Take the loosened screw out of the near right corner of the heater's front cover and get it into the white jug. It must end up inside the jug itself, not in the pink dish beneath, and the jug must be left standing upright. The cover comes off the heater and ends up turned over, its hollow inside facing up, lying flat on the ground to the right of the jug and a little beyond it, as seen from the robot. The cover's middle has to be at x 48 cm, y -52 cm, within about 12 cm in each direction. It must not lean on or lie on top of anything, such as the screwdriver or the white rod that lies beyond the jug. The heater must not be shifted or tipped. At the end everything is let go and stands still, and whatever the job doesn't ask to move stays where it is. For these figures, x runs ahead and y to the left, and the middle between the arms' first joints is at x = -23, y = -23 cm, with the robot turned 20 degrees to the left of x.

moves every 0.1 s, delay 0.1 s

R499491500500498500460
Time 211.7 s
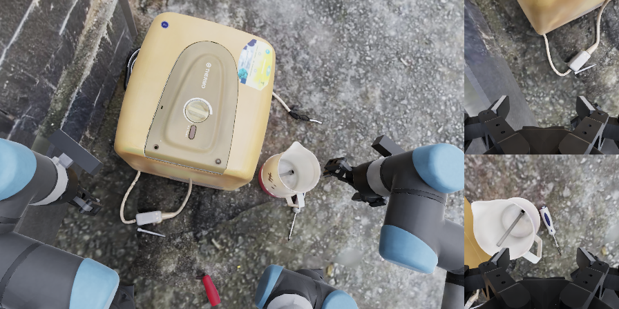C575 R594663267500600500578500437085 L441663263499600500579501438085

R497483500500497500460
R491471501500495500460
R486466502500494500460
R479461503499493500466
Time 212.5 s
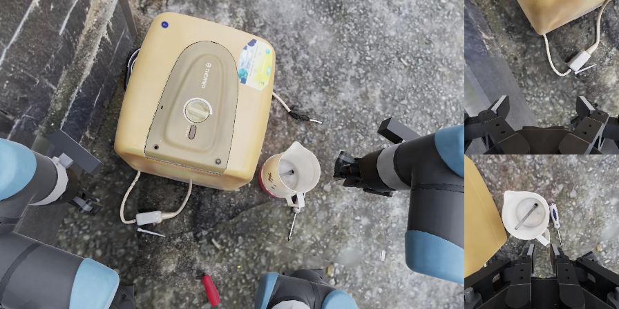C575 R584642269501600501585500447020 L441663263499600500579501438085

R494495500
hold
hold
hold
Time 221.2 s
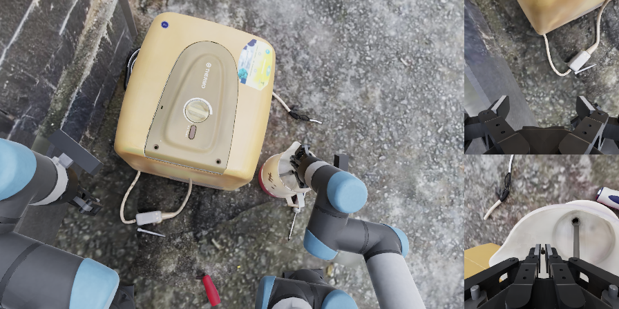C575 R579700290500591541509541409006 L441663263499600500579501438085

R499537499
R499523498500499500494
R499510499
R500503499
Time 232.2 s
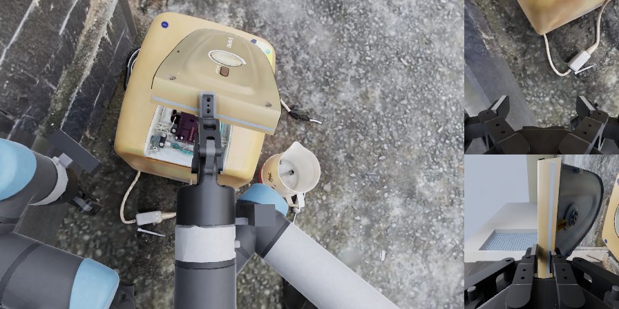C575 R505589289500499600500600501013 L441663263499600500579501438085

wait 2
R503500502
R510501510500502501490
R522502521499504503490
R535504532498507506490
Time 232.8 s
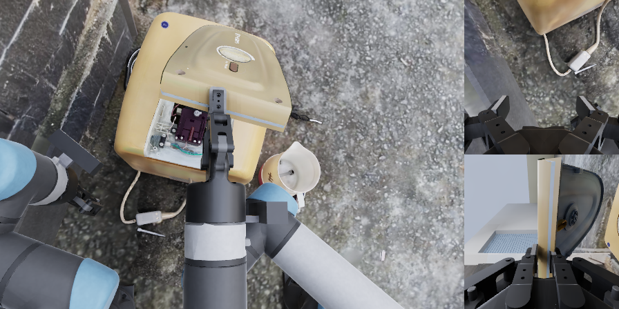C575 R510588292502499600499600501013 L441663263499600500579501438085

R548506540497508508490
R561508545497510509490
R573509548497511511490
R585511548497513513490
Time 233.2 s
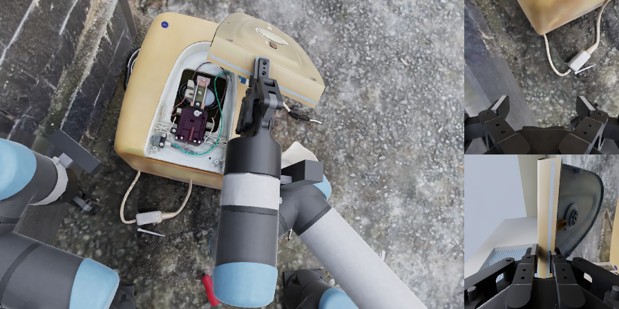C575 R527590305512503599490599498013 L441663263499600500579501438085

R595513545497515515490
R604515539497516516490
R611517531497517517490
R616519522498517518490
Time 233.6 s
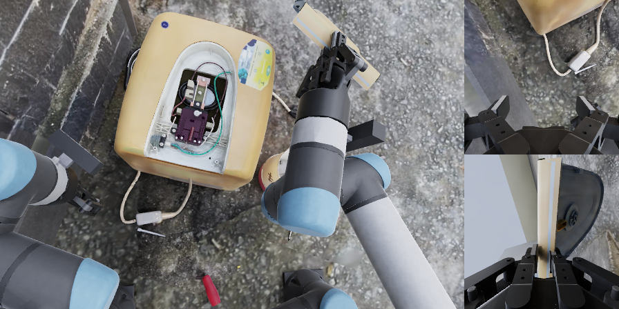C575 R562595322529511595471596498013 L441663263499600500579501438085

R618520512499519520490
R618521501501519521490
R615521491502520521490
R609521482503519520490
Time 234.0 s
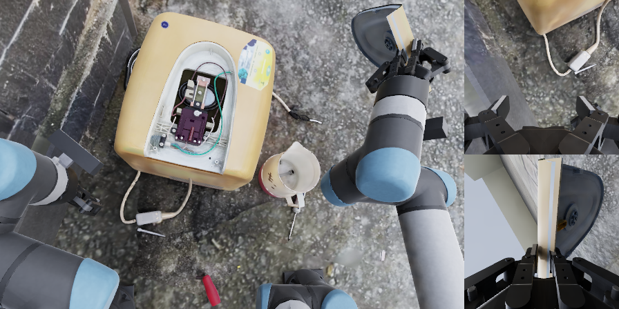C575 R605602326547521586448585508013 L441663263499600500579501438085

R601521475503519520490
R592520470504518519490
R581519467505517517490
R570516466506516515490
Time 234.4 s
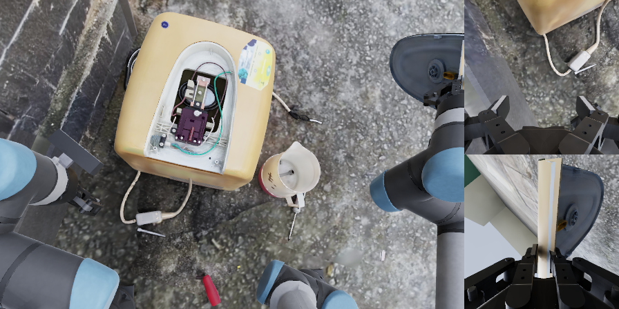C575 R642609317560531574433569525013 L441663263499600500579501438085

R557514468505514513490
R545512472505511511490
R532509479503508508490
R519506486502505505490
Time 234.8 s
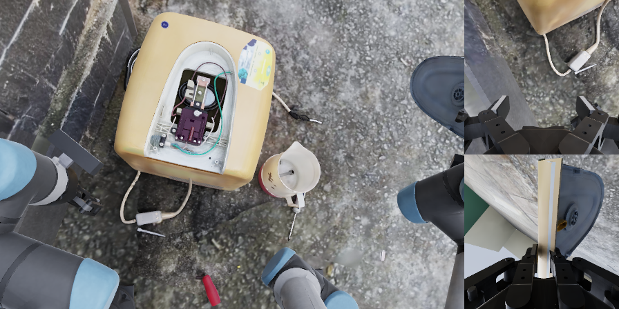C575 R663614306566536566428556541013 L441663263499600500579501438085

R507503494501502502490
R501501498
hold
hold
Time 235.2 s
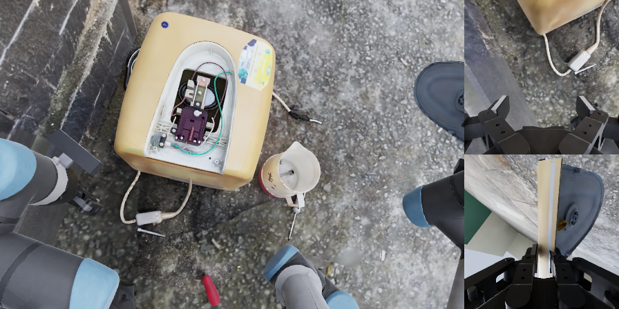C575 R666615303567537564428553544013 L441663263499600500579501438085

hold
R501504501500501501490
R505514505502501504490
R511530510504502509490
R516546514507502514490
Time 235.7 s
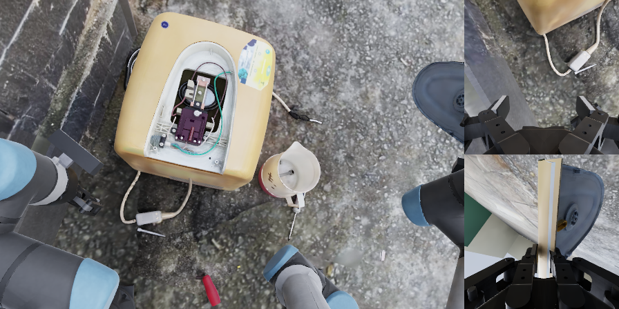C575 R667618304567538564427551546013 L441663263499600500579501438085

R519561516509503518490
R521574515510504522490
R521584513511506525490
R518591509512508528490
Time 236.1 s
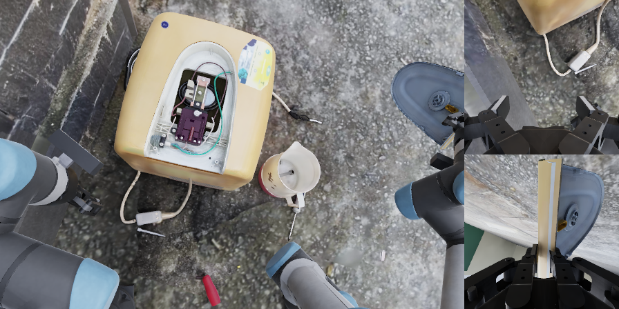C575 R674641310559546566420526554013 L441663263499600500579501438085

R514595505514509531490
R509597500514510533490
R503596494514511534490
R497592489513512535490
